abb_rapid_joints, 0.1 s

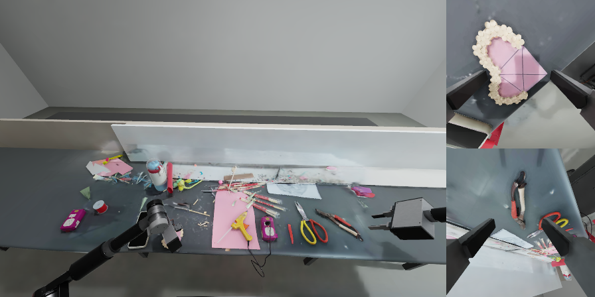R joints 96 -53 -51 -95 54 113 117, 434 -630 134, 31 29 -91, -68 73 0, 60. L joints -98 -78 147 -117 -14 110 -9, 408 224 12, 0 0 -100, -80 -61 0, 82. Torso joints 551. Base. Camera 139 1 770, 77 0 -63, 0 -100 0
T_ROB_R: MoveAbsJ [96.4,-53.3,-51.0,-94.7,53.7,112.6,116.8], vmax, fine, tool0;
T_ROB_R: g_MoveTo 60.1;
T_ROB_L: MoveAbsJ [-98.1,-78.0,146.9,-116.8,-14.1,110.3,-9.1], vmax, fine, tool0;
T_ROB_L: g_MoveTo 82.0;
Set_torso [551.4];
Set_base [0.0,0.0,0.0];

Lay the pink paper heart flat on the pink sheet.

T_ROB_R: g_MoveTo 60.3;
T_ROB_L: MoveAbsJ [-98.1,-78.0,146.9,-116.8,-14.1,110.4,-9.1], vmax, fine, tool0;
T_ROB_L: g_MoveTo 76.5;
